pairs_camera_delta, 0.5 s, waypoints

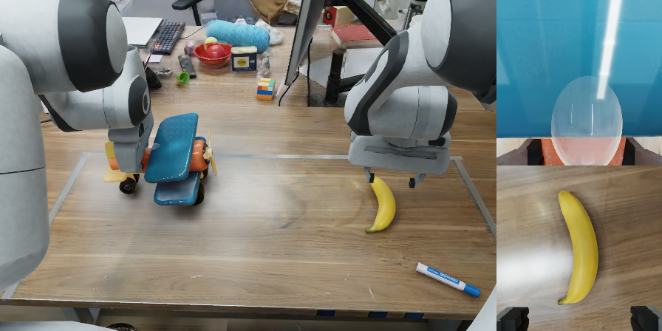R 317 32 921, -1 83 55, 98 12 -17, 77. L -258 -15 1012, 0 77 64, -2 64 -77, 50. Camera 736, 0 -77 -64

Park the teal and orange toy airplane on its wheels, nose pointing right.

R: position x=+11 y=+2 z=-3 rotation rx=+6.4 ry=-3.3 rz=-3.3 grip=+1 | L: position x=-6 y=+0 z=+6 rotation rx=-0.1 ry=+1.4 rz=-0.9 grip=-41
